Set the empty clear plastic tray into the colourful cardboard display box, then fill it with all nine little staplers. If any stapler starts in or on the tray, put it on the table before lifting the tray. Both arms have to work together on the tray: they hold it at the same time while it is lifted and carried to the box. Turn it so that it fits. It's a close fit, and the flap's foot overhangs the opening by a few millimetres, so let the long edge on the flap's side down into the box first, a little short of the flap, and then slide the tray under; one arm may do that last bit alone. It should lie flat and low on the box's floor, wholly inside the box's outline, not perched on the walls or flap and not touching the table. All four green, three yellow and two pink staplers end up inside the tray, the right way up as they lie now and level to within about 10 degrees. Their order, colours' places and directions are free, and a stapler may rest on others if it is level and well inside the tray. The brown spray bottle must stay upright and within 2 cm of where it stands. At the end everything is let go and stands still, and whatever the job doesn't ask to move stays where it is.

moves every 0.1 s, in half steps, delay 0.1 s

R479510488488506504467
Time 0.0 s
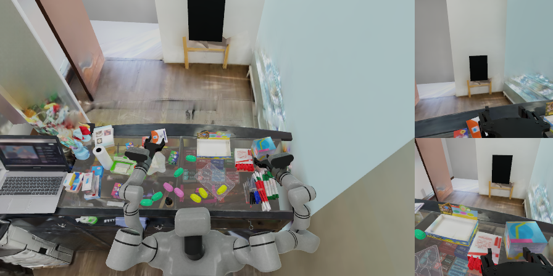C555 R573747396477558578596501528062e600743305 L443744422517525595598502482062e428765308

R460522475476512508467
R449520470475510503480
R449520470475512503500
R447520472475512503500
R449520470475512503500
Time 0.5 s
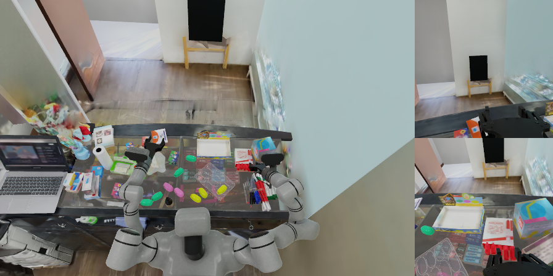C555 R561754388481574565598514513030e599736316 L443744422517525595598502482062e428765308

R449520470475512503500
R447520472474510502500e492444550
R444520471474510502500e491438546
R453516472476514500500
R449520470474514499500
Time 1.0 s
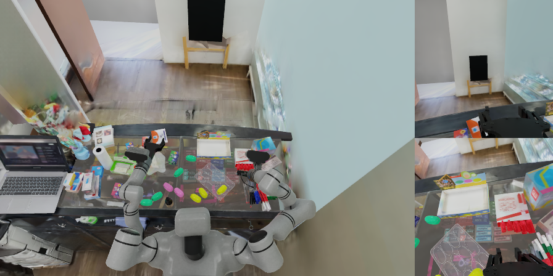C555 R548761380486587547598518494030e594725330 L443744422517525595598502482062e428765308

R443522470473512500500e461460548
R442522468474512499500e462458543
R448518473476516498500
R447520472478516496500
R450522472479516495500e447470533
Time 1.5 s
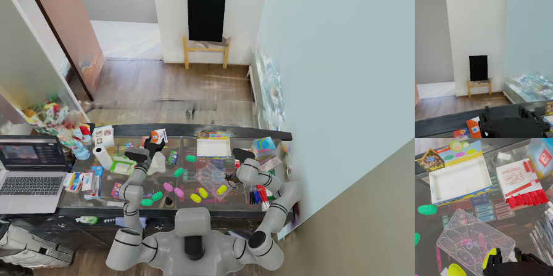C555 R535767372493596526596514475030e582717341 L443744422517525595598502482062e428765308

R470514482488508497500e477464516
R484504495493514493500
R488508494489524488500
R481508491492522486500
R486508491500524483500e451458518
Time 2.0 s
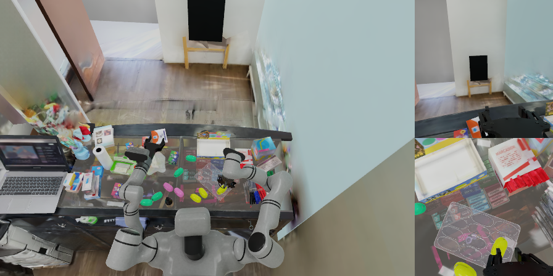C555 R530771368505599516590502457030e571711347 L443744422517525595598502482062e428765308

R487508492507522483500e455454513
R487502499511520485500
R488506497514520485500
R488510494515520484500
R488512494517516485500e448470503
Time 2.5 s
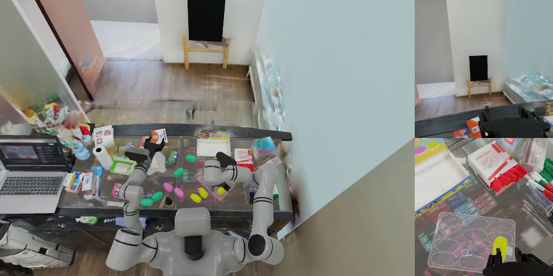C555 R527773367524594523578495437030e558706350 L443744422517525595598502482062e428765308

R489512495518516487500e453464500
R491502501513510493500
R492506499513510493500
R497510500519516491500
R495510496513508493500e466474495
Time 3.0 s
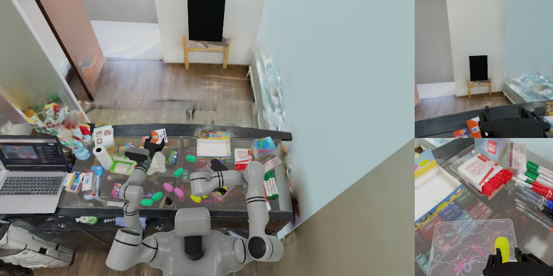C555 R526776367536588532567500426030e548702350 L443744422517525595598502482062e428765308

R496504498e488470497
R498494504
hold
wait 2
R498504504500502500505
R497508507500506500505
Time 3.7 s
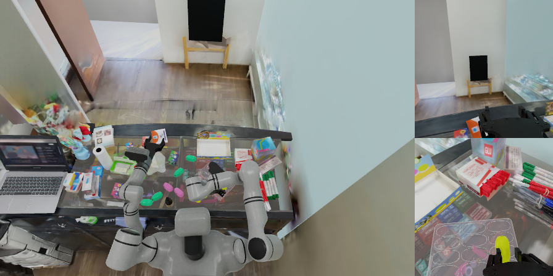C555 R526776367538587533566500425031e544699350 L443744422517525595598502482062e428765308

R500512507
R504514505500504500500e499486498
R505514504e502484499
R503508508501504502500
R506512505
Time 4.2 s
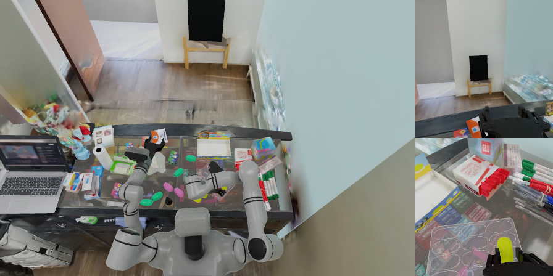C555 R526779368538587532564500423034e544699349 L443744422517525595598502482062e428765308

R508514504
R504508502
R504508502
R505512504
R504510502
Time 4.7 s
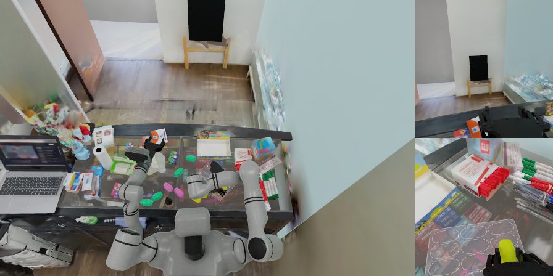C555 R528781369539587532563501422034e545699350 L443744422517525595598502482062e428765308

R502506499e497492500
Re497492500
hold
hold
hold
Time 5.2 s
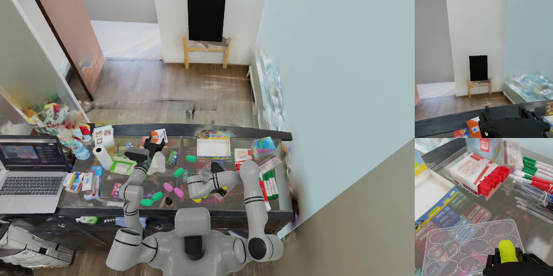C555 R528782369539587532563501422034e545699350 L443744422517525595598502482062e428765308

R500500500500500500477
R500500500500500500477
R500500500500500500486
R500500500499500498490
R500500500499500498490
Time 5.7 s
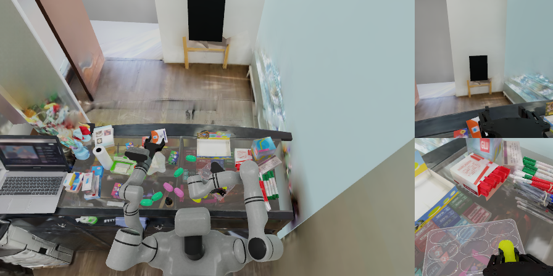C555 R528782369539587532563500422022e546698350 L443744422517525595598502482062e428765308

R500500500500500500491
R502474503500496500490
R502448506500492500490
R507452534502486499490
R511468556500480500490
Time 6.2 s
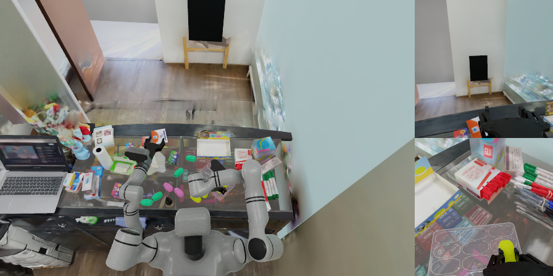C555 R528775372537587534569499427021e548695349 L443744422517525595598502482062e428765308

R515484565501480502490
R518492569501480502490
R519498568501480502490
R519498568501482502490
R518504566501480502490
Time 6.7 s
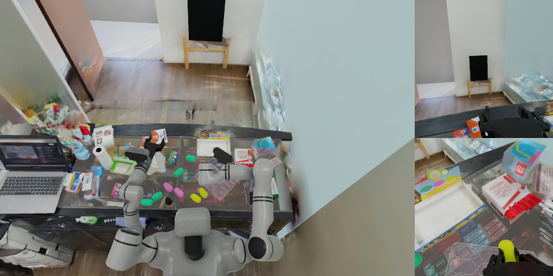C555 R532773389528587541583499444021e558693349 L443744422517525595598502482062e428765308

R517506564501482502490
R514504539500490500490
R510504525501490502490
R505508521500480500490
R510510520500478500490
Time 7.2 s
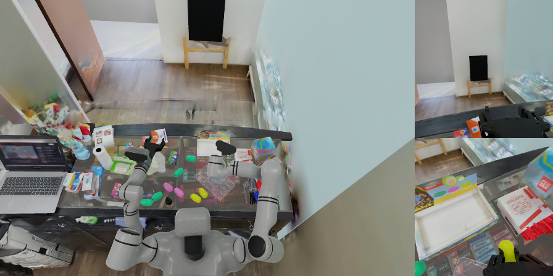C555 R534774399521587545591500458021e566694347 L443744422517525595598502482062e428765308

R506510518500478500490
R508512514500480500490
R505512511501478502490e536516491
R505514506500478500490e537518490
R504516505500480500490
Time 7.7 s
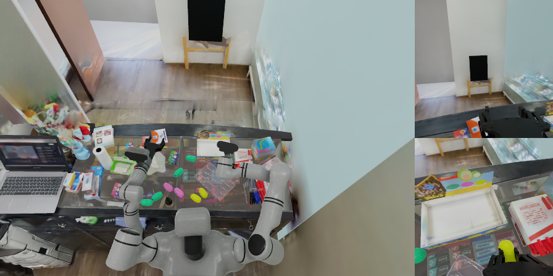C555 R535778402511587549598500479021e574696346 L443744422517525595598502482062e428765308

R501516502500486500490
R504514502500494500490
R501510502
R501510502
R500514500
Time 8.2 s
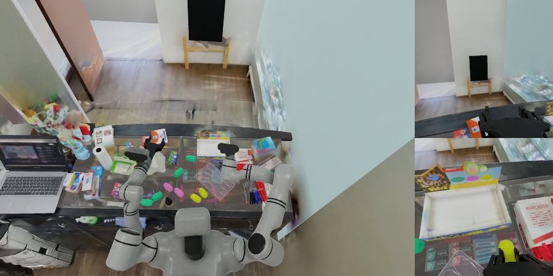C555 R534780402507587550599500486021e577698345 L443744422517525595598502482062e428765308

R502512499
R500506500
hold
hold
hold
R500500500500500500514 L522512486495504496460
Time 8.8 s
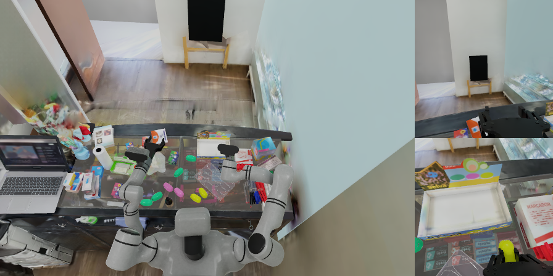C555 R535782402507587549599500485021e577698345 L443744422517525595598502482062e428765308

R500498500500500500509 L544522475490508493460
R500472497498502501505 L556528469489512491469e485500489
R500446493498504501500 L556526469489512491488e475500486
R495446476500510503500 L546528469488510494500
R492462451497514502500 L549528469490510493500
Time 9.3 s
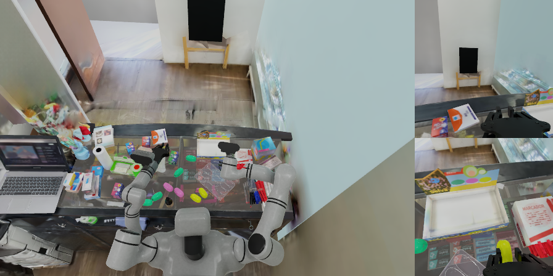C555 R535775400508587548598501481030e576695344 L456751414527533590596493474019e426765306

R490478438494512502500 L556528469490512493500e481500487
R489486437496512501500 L555528467490512493500e467496489
R489494434496512501500 L546526469492512496500
R485496432494512502500e481504509 L549528469490512497500
R486498433494512502500e480508510 L554526468490514497500e476494498
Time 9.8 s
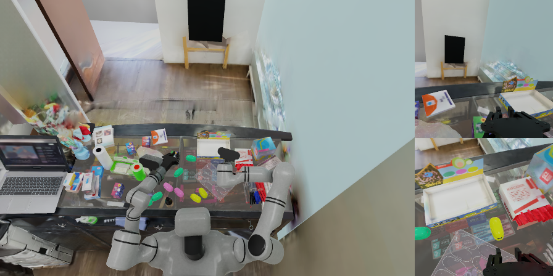C555 R532771383513590542594502467030e573691345 L471758406539539583592484464019e423765304

R488502432494512502500 L556526469490516497500e466490500
R487502431494510502500 L546526471494516502500
R486502433496510501500 L550530471492516503500
R489502451496512501500 L552530470492514503500e480490510
R492502469494510502500 L550528471494514505500e476488515
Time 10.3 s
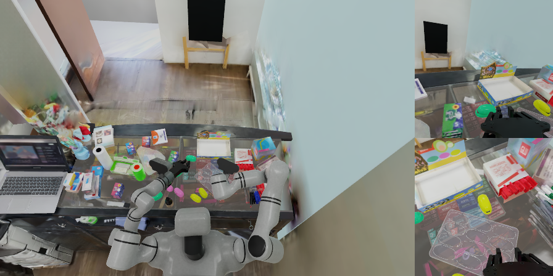C555 R530773366516592536589502455030e567692347 L486766397551545573586479453019e420764304

R495500484497506502500 L523516488499510506500
R496502488498508501500 L515512494497508507500
R495504484496512501500 L517514490497512510500
R497506482494514502500 L519514489495514511500e471474536
R498506484494514502500 L511514492497514512500e469470540
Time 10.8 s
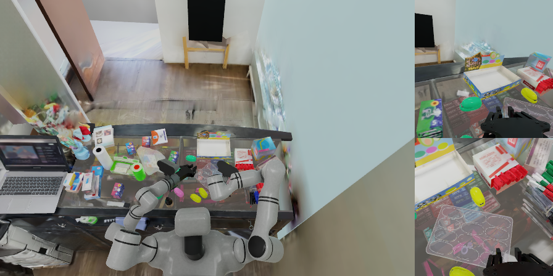C555 R529774362518594530584502446030e564692348 L492770394555551566582483445019e416761309

R497506485494514502500 L508510497499514516500
R495508486495514504500 L508512497498512514500
R496510488495514504500 L509510496498510514500
R499512488494514502500 L506512495498510514500
R500508493496508501500 L506508495499508508500
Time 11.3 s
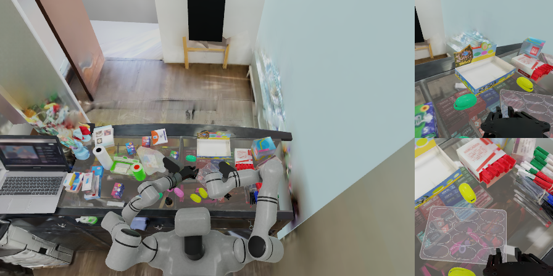C555 R528776359519595524576501435030e563694348 L494773392555559559576492436019e413755318

R499508496497508502500 L502510499499506508500
R499512496497510502500 L503512498498508511500
R499512496496508501500 L503510498498506511500
R500506497 L503510498498506511500
R500500497 L502512499498508511500
